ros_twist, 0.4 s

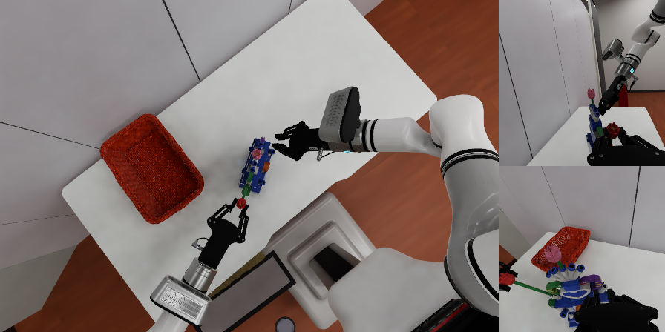R 428 -45 244, 51 51 -70, 54 -82 -20, 18. L 366 121 283, 38 -92 -11, -92 -37 -10, 19. Camera 381 80 825, 8 -6 -100, -61 -79 0

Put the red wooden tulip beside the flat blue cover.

right_twist: {linear: {x: 0.000, y: 0.000, z: 0.000}, angular: {x: 0.00, y: 0.00, z: 0.00}}
right_gripper: {position: 0.017}
left_twist: {linear: {x: 0.003, y: -0.003, z: -0.006}, angular: {x: 0.00, y: 0.00, z: 0.00}}
left_gripper: {position: 0.008}
